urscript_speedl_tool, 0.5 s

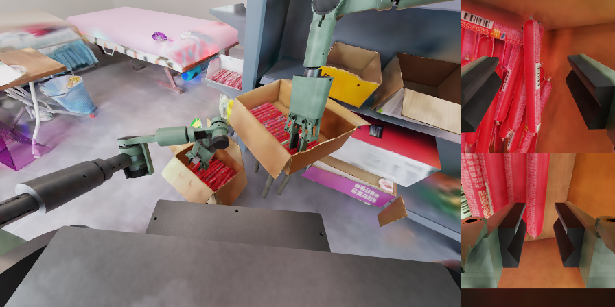R 204 364 313, 4 93 -35, 41 -34 -85, 22. L -185 677 455, -43 90 7, -79 -41 46, 50. Base. Head 5 52. Camera 876, 0 79 62, 100 0 0

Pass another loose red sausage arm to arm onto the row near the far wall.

speedl(in_tool([0.047, -0.030, -0.171, 0.30, 0.36, 0.04]), a=5) # right
rq_move(40) # right
speedl(in_tool([0.006, -0.006, 0.103, 0.15, 0.12, 0.02]), a=5) # left
rq_move(159) # left
set_base([0.000, 0.000, 0.002])
set_head([0.00, 0.00])
